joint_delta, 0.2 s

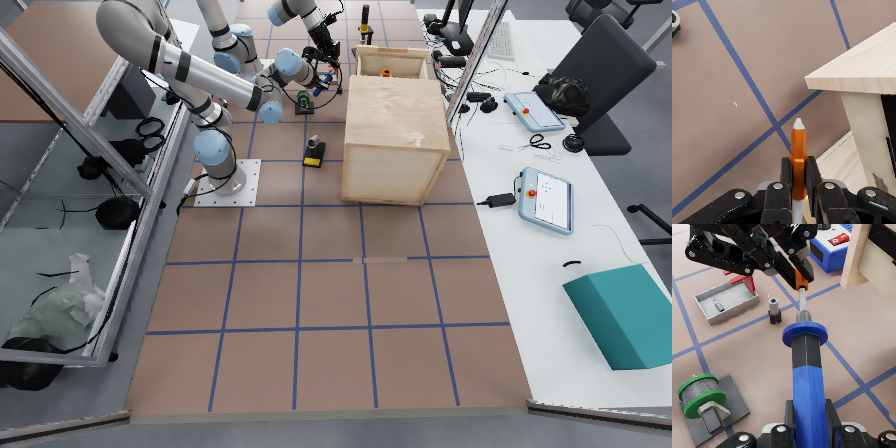R joints 97 -101 136 -155 -57 -43, 397 -39 224, 33 61 -72, 87 -49 -1, 23. L joints -105 -84 -126 -28 85 -77, 462 85 237, 49 -22 -84, 72 -44 54, 13. Camera 424 -1124 996, 2 48 -88, 100 -2 2

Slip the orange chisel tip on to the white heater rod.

R500500500500500500478 L488498500503505489487
